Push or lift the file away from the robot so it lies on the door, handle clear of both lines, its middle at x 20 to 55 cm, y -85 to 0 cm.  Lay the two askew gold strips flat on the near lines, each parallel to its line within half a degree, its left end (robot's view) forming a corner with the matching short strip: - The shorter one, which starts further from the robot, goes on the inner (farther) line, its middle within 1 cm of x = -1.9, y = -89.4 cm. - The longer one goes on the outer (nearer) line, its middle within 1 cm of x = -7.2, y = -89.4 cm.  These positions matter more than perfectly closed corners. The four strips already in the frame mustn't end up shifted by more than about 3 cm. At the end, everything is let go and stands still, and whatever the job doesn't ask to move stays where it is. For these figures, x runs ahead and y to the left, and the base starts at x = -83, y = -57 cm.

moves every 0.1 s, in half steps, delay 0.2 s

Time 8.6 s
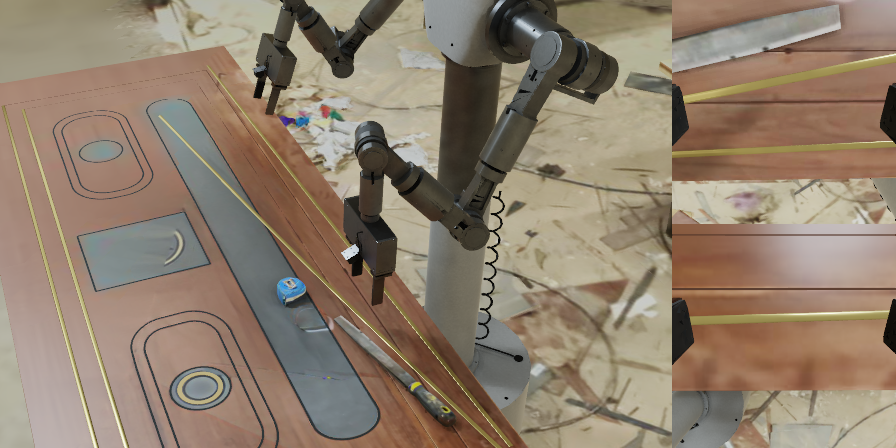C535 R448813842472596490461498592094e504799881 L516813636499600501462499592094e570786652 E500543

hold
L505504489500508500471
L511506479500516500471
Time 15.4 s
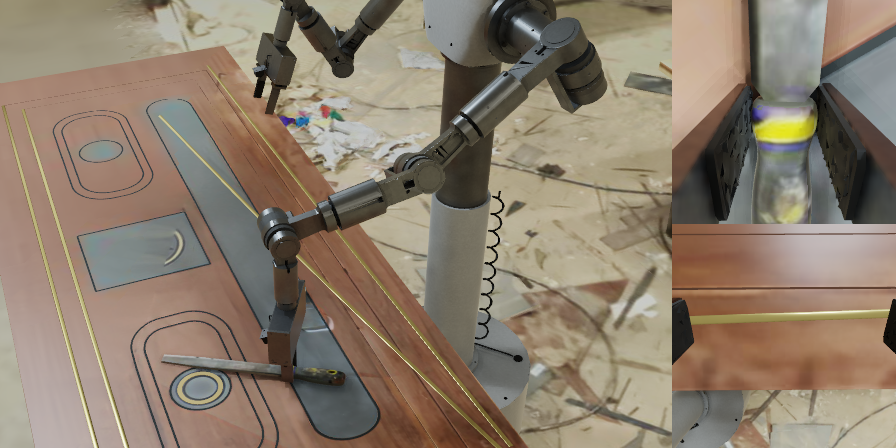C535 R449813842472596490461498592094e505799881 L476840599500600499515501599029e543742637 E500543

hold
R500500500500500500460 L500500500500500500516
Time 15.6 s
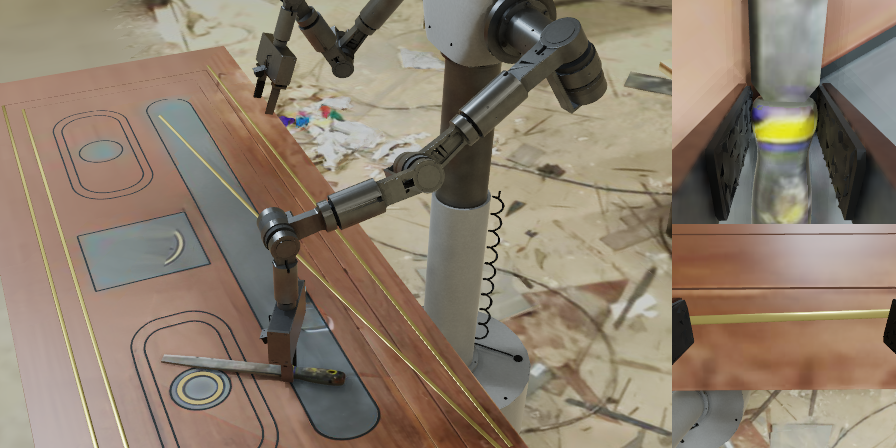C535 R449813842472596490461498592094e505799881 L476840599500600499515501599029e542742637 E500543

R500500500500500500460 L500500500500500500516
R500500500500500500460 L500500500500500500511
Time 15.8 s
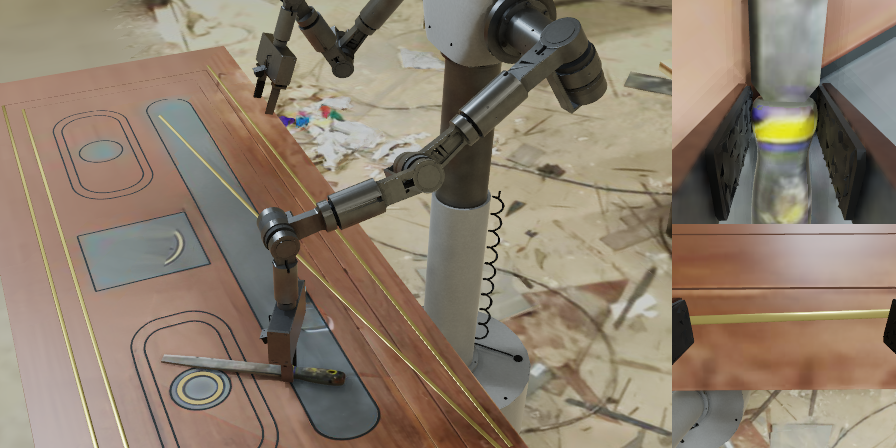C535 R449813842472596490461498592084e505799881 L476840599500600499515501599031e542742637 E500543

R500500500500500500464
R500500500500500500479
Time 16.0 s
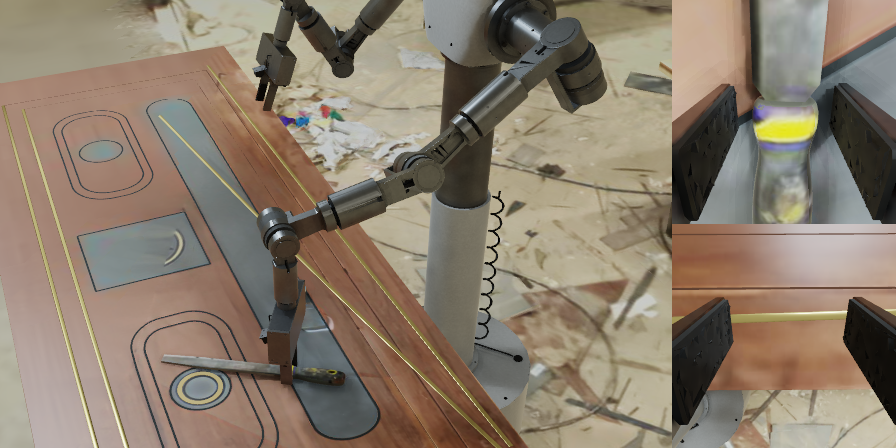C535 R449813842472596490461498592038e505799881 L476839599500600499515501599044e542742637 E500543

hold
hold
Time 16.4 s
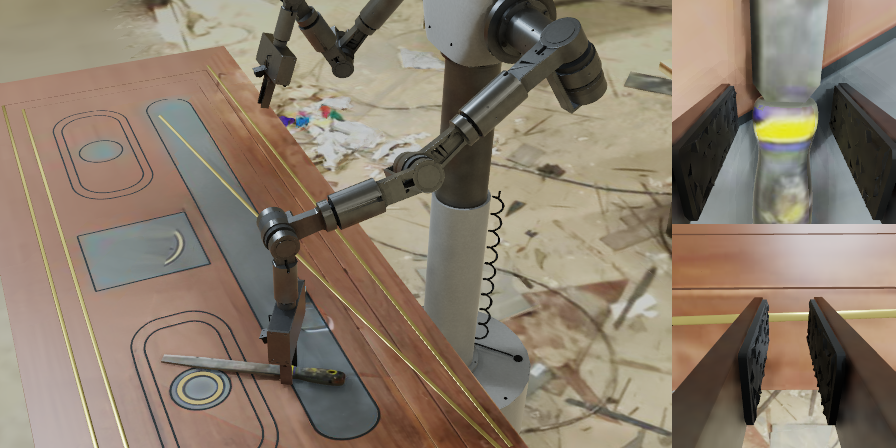C535 R449813842472596490461498592018e505799881 L476839599500600499515501599044e542742637 E500543

R501504483497494501500 L500490500
R501506466495486502500 L500480500
R505510424488468504500 L508458506503504503500
R507516388483454504500 L516436509504506506500
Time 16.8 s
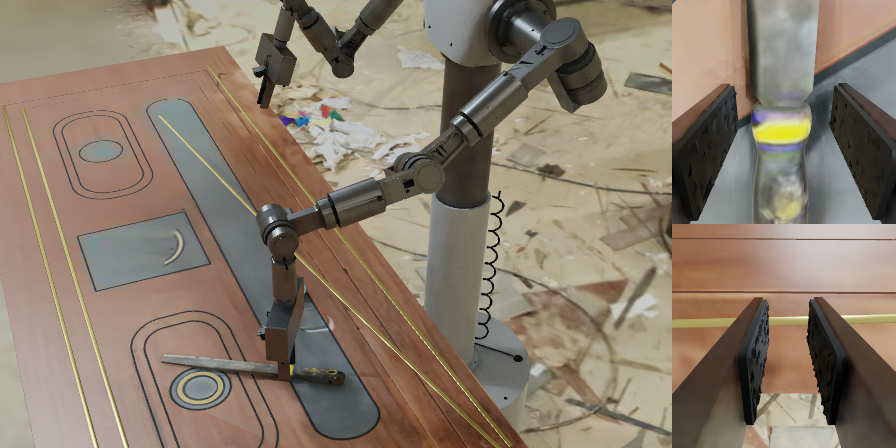C535 R448813840471595488459499591018e505799881 L474837600499600499516501599044e543743636 E500543

R508520374481448505500 L548462524510518517500
R510520370479444504500 L572486540518530529500
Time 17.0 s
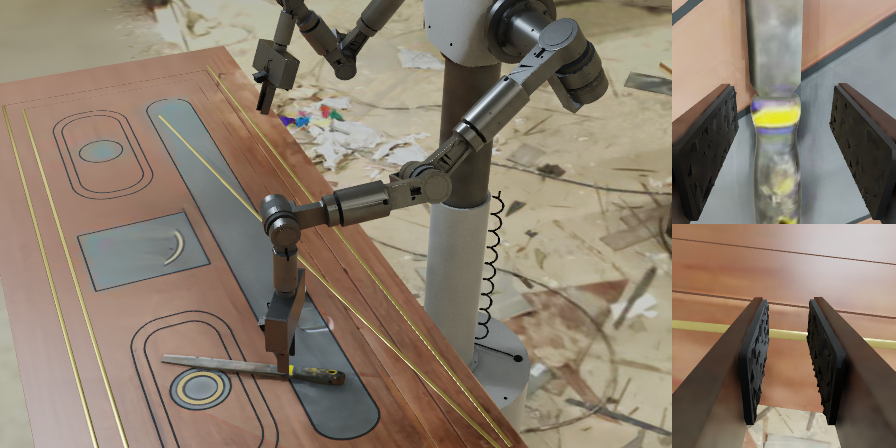C535 R449815831472594479446503584018e507800879 L475831601497600500518500598044e548749634 E500543

R511518368479440504500 L586502544522532531500
R509518367478440506500 L583506545522532531500
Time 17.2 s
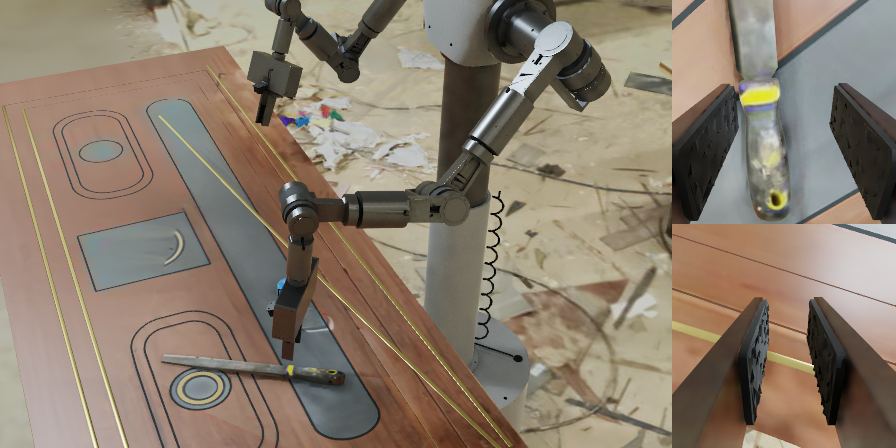C535 R450818813478590463425509566018e509801876 L483827606486599508530496595044e562764630 E500543

R511518368476440505500 L581504544522532531500
R511516368476438505500 L579502545522532531500
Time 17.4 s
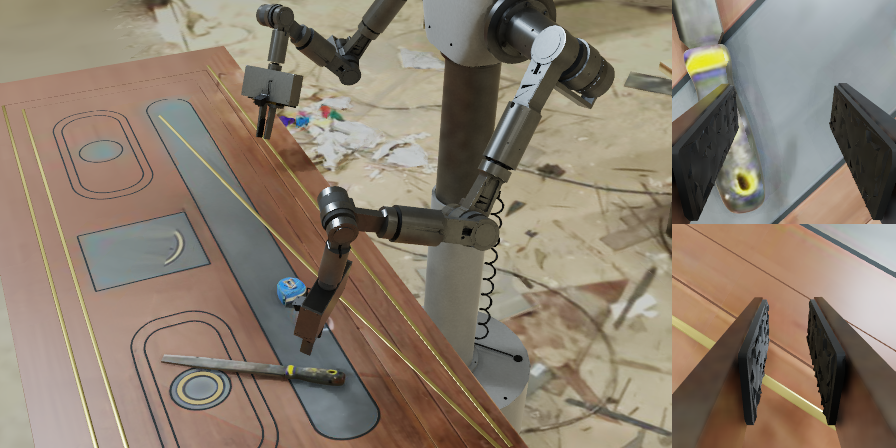C535 R451820799486586452412511545018e508801873 L491827611476595519543493590044e576774628 E500543

R509516367476438505500 L579500545521532532500
R509516367476440505500 L579500545521532532500
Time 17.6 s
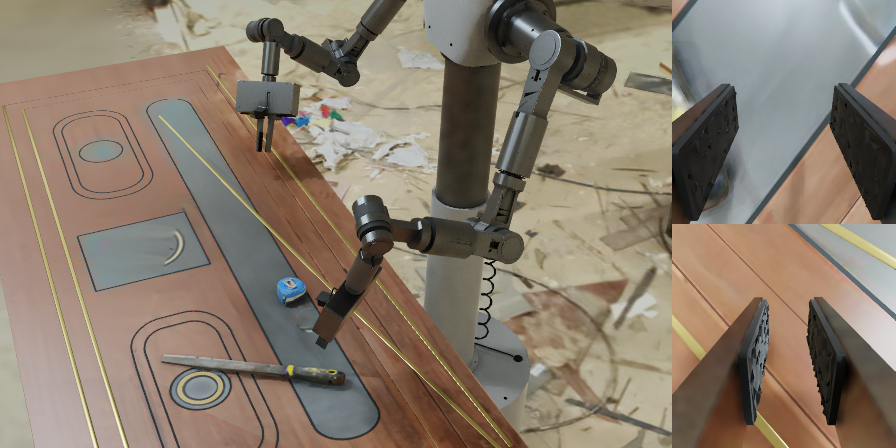C535 R452822784498581442403512521018e506800868 L499827616467589531555492583044e588781628 E500543

R511514368478442506500 L578500547522532531500
R511514368478442506500 L578498547522532531500
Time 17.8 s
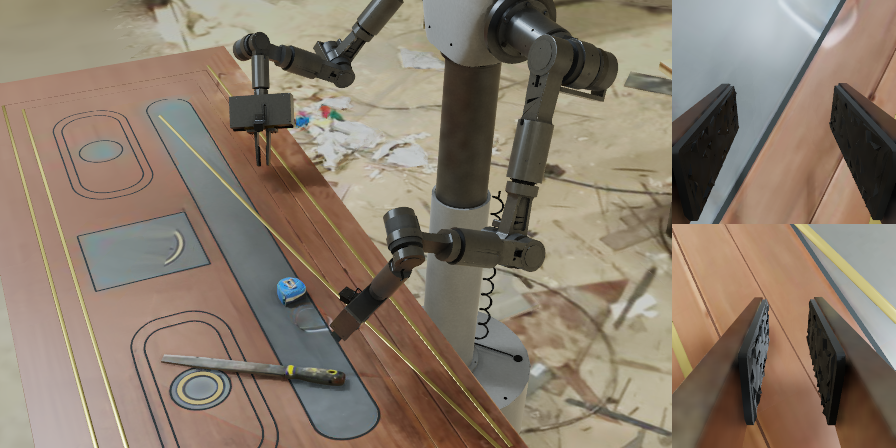C535 R453824770510576436401511496018e501797862 L508826621461582542567493574044e598785629 E500543

R509514367479444504500 L569510541519528527500
R509512367481448505500 L559522535516522524500
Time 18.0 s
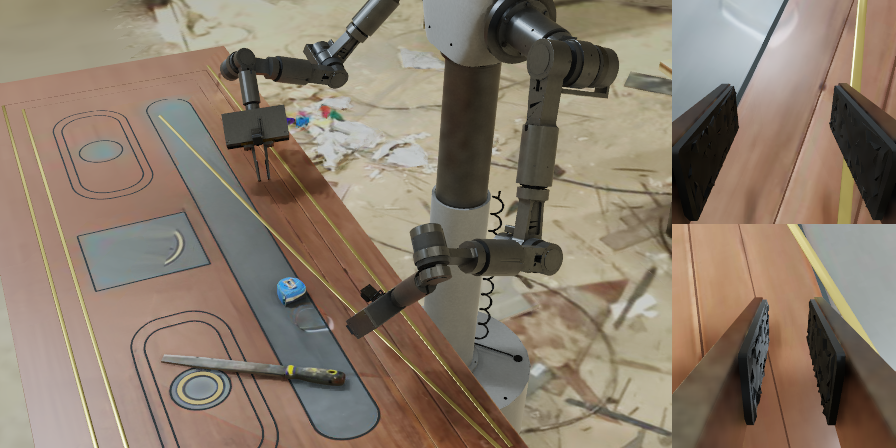C535 R454826759520572434403508479018e497794855 L514826625458575551574496567044e605787630 E500543

R507524410488466504500 L534530518508510512500
R503536451493482501500 L508536506
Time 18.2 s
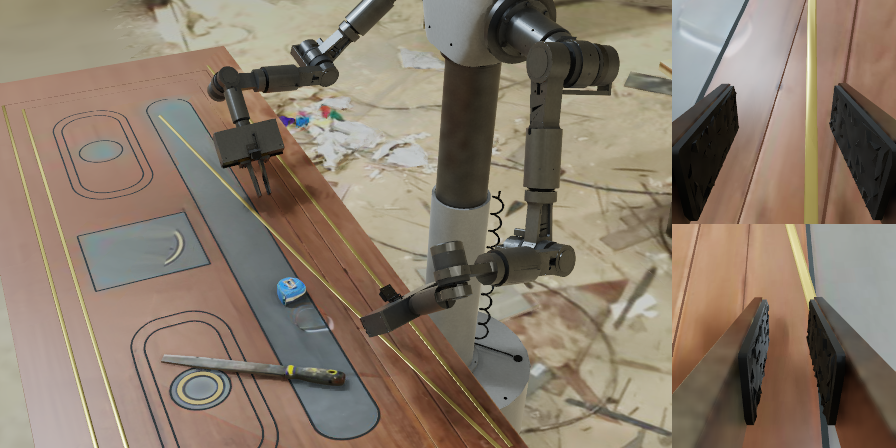C535 R455829741536566434412502453018e489785842 L522828630456565562582501557044e613790631 E500543

R500532478497492501500 L502526501
R500516494 L500514500
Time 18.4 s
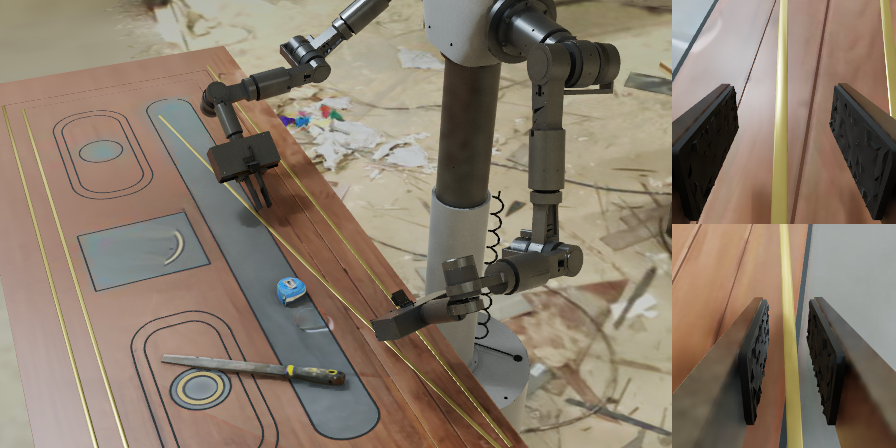C535 R456833735541564435416500446018e485779835 L525832630456564563582501557044e615791633 E500543

R500508500 L500506500
hold
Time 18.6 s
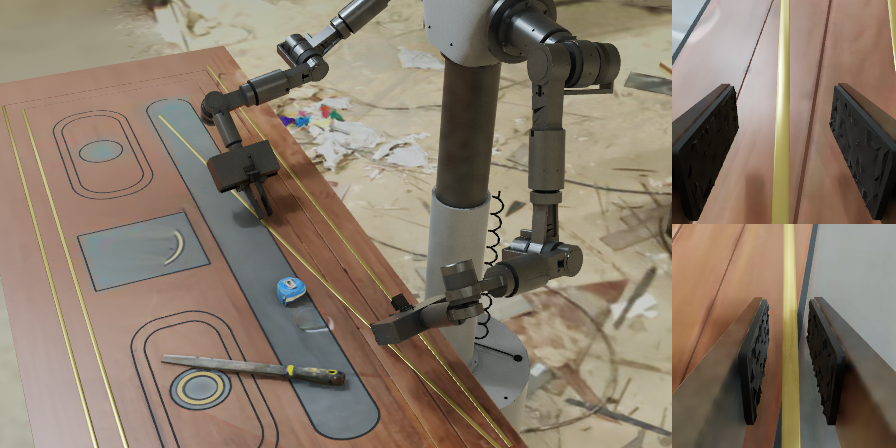C535 R456835734541565436416500446018e484778834 L525833630456564563582501557044e615791633 E500543

hold
hold
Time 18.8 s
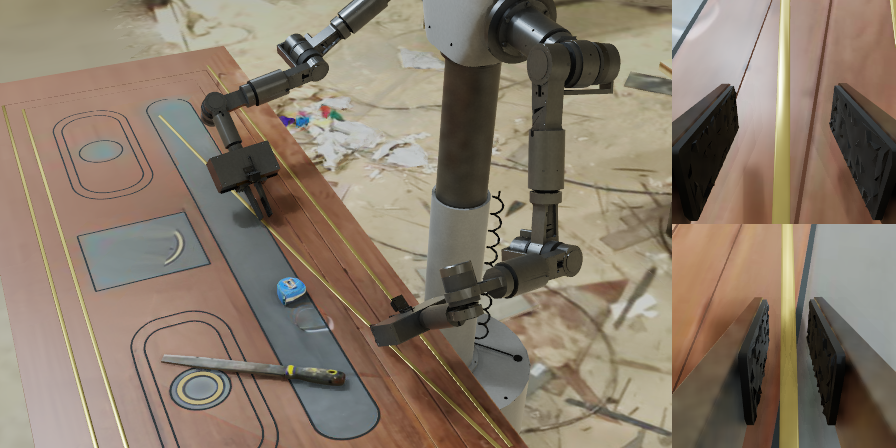C535 R456835735541565436416500446018e484778834 L525833630456564563582501557044e615791633 E500543

hold
R500504500 L497506501500500500474
R500508500 L496512500500500500474
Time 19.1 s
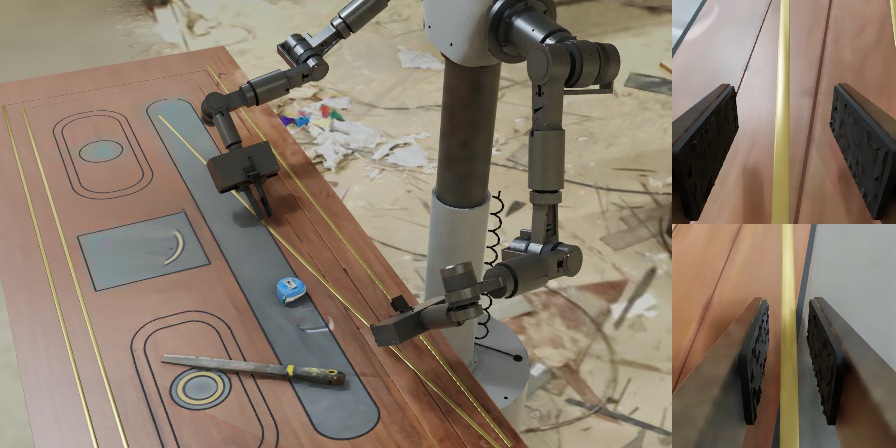C535 R456835735541565436416500446018e484778834 L525833630456564563582501557044e615791633 E500543

R500512500 L497518501500500500492
R500514500 L497522501
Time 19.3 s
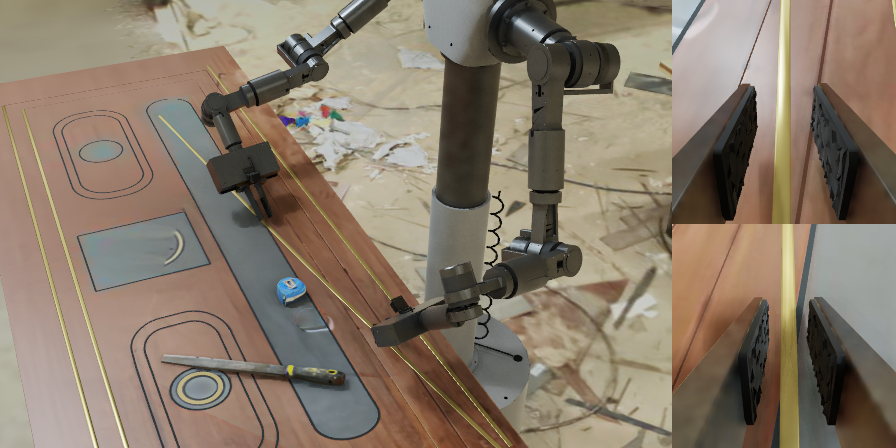C535 R456836735541565436416500446018e484778834 L524835630456564563582501557018e614791633 E500543

R500508500 L499516502
R500506500 L500508500
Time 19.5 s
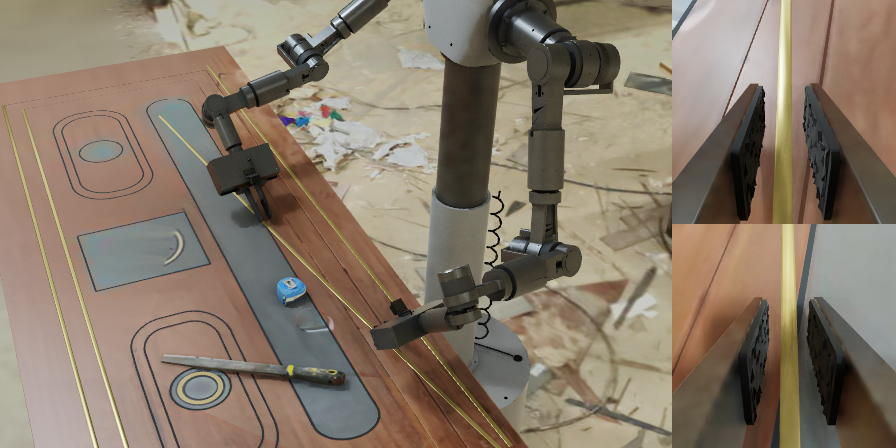C535 R456838735541565436416500446018e484778833 L524837630456564563582501557018e614791634 E500543

hold
hold
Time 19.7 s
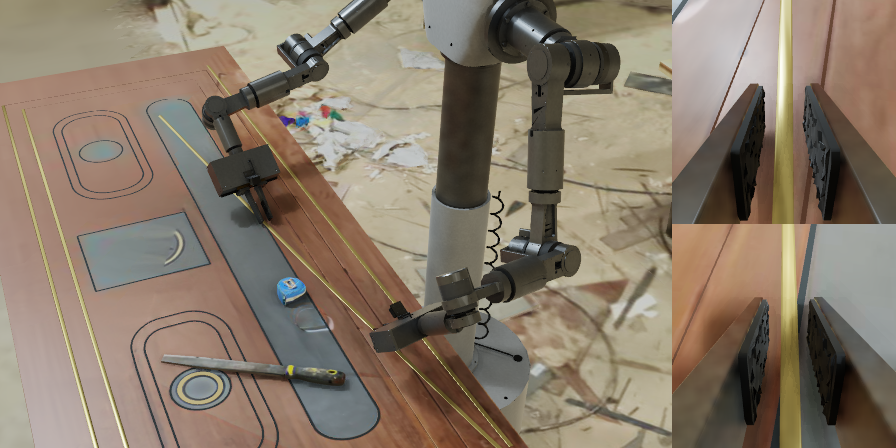C535 R456839735541565436416500446018e484778833 L524838630456564563582501557018e614791634 E500543

hold
hold
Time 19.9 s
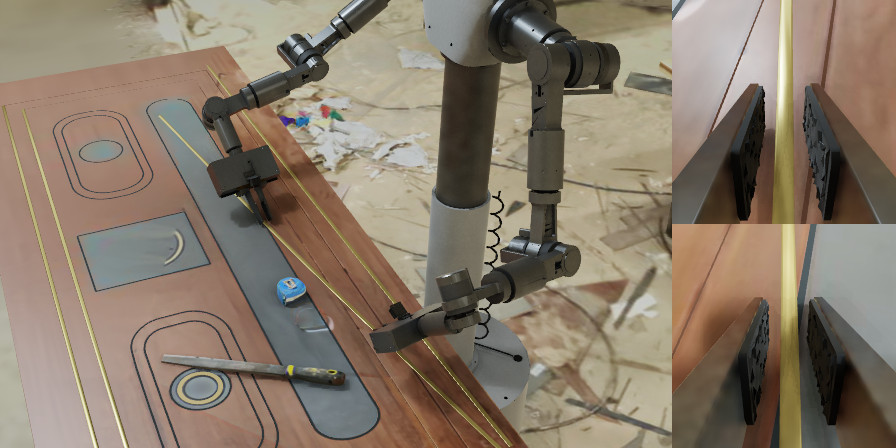C535 R456839735541565436416500446018e484778833 L524838630456564563582501557018e614791634 E500543

R500502500500500500490 L500504500
R500504500500500500490 L500506500
R497504507
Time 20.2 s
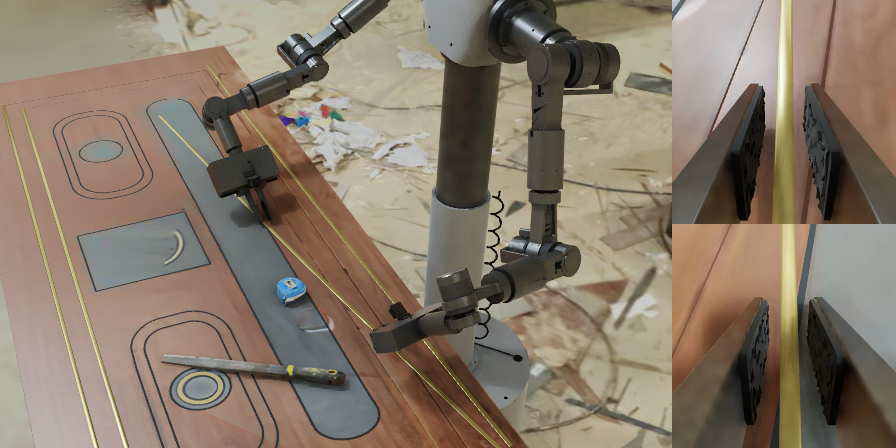C535 R456839735541565436416500446013e484778833 L524838630456564563582501557018e614791634 E500543

R494502515
R489500532
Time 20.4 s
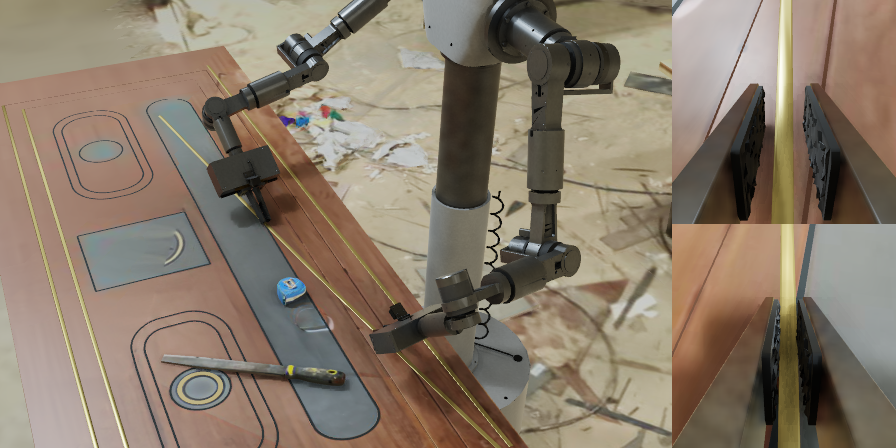C535 R456838734541564435416500446007e484778833 L524839630456564563582501557018e614791634 E500543

R482500549500502500500 L500500500500502500500
R479502556
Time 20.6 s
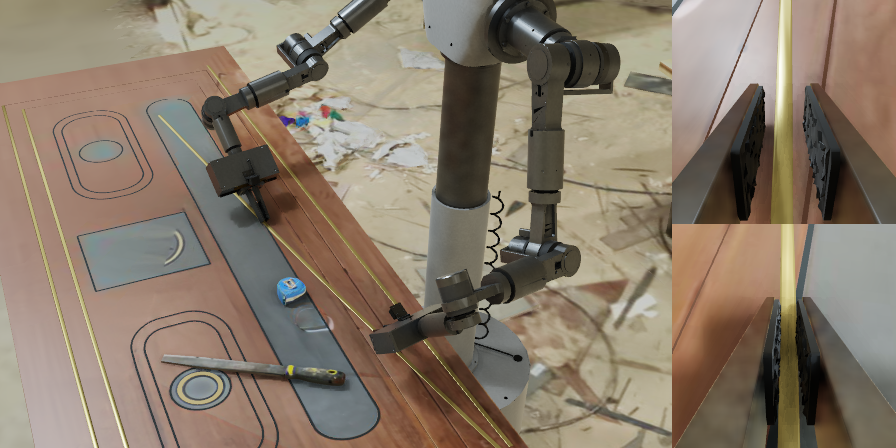C535 R455838737541564435416499446006e484779836 L524839630456564563582501557018e614791634 E500543

R477502560501504498500 L500500500500504500500
R477502560
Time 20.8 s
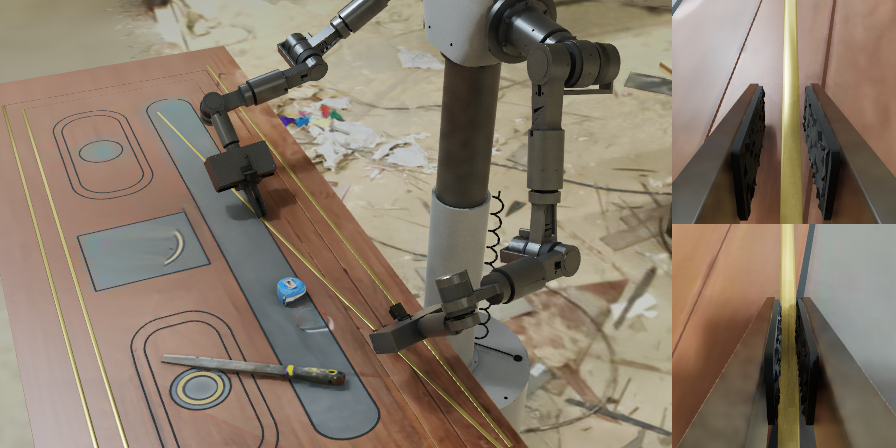C535 R453838742541564435416499446006e484780838 L524839630456564563583501556018e614791634 E500543

R477502560
R477502560500502500500
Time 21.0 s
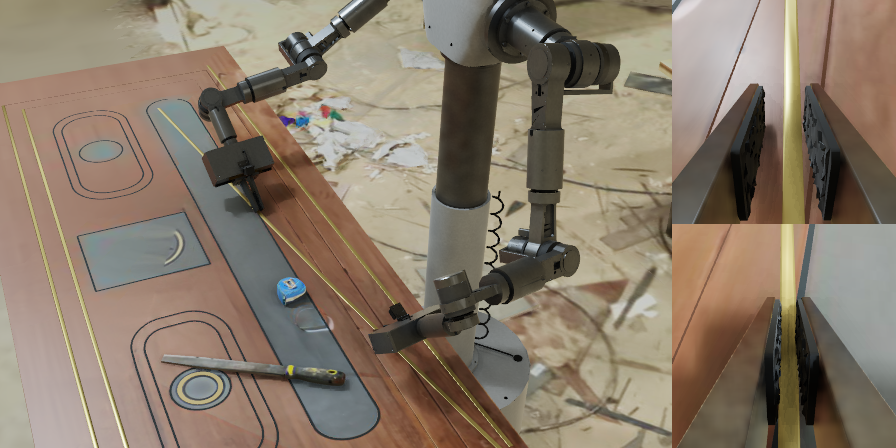C535 R450838750540564435415500448006e483781844 L524839630457564564584501555018e613791633 E500543

R478502558 L500500500500502500500
R477502560500502500500
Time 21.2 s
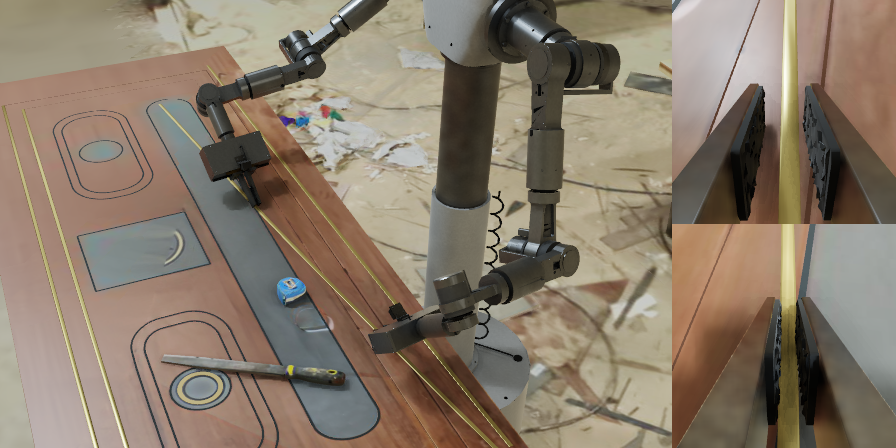C535 R448838754540564434415500448006e483782847 L524839630457564564584501555018e613791633 E500543

R477500560 L500500500500502500500
R477502560500504500500 L500500500500504500500
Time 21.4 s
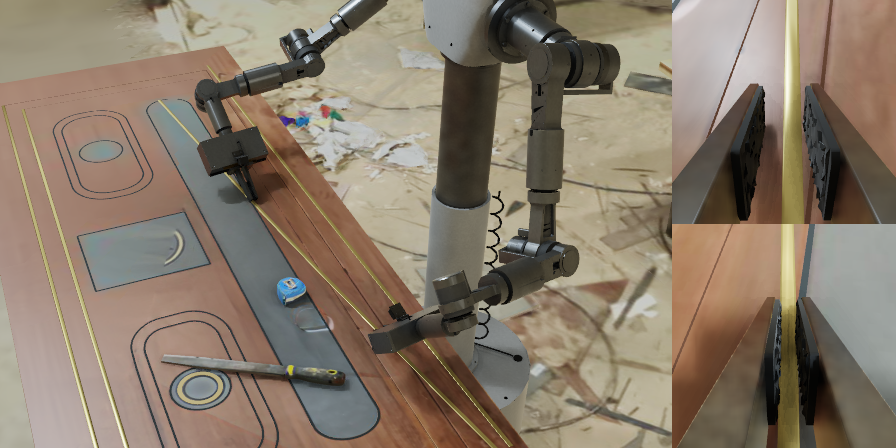C535 R445838762539564434414500449006e482783852 L524839630458564564584501554018e613790633 E500543

R475500559
R477502560
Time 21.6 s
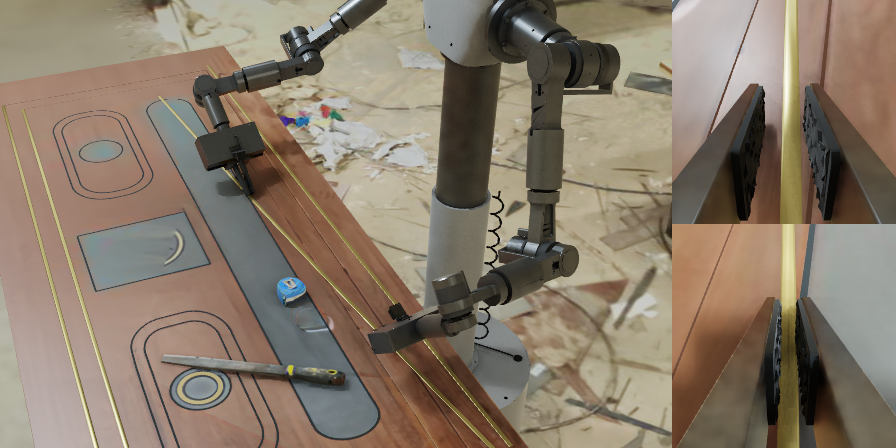C535 R443838768539564433414500450006e481783856 L524839630459564565585501553018e612790632 E500543

R478502558502502501500 L500500500500502500500
R479500556
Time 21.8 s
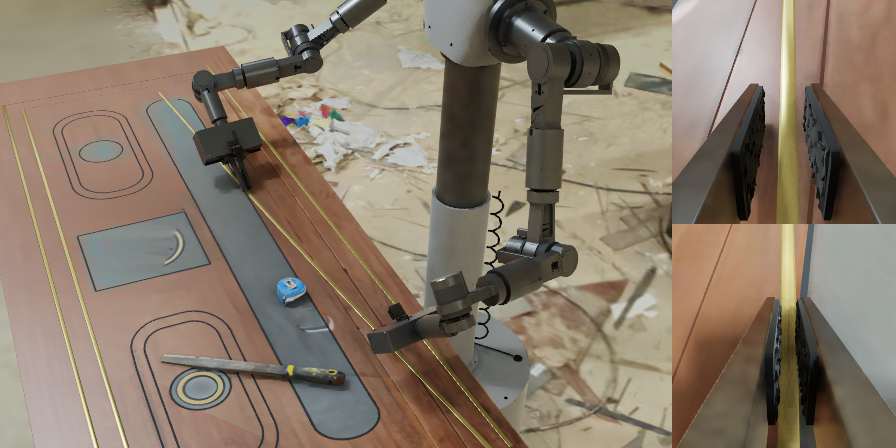C535 R440838775538564433414499450006e481783860 L524839630459564565585501553018e612790632 E500543

R479500556500502500500
R484500539 L502502501500502500500
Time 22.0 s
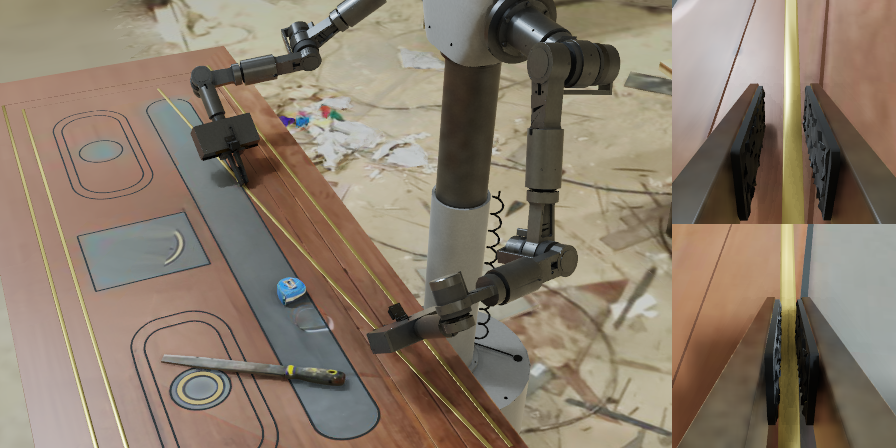C535 R438838781538564433413499450006e480783863 L524839630460564565585501552018e612790632 E500543

R491500522
R496500509
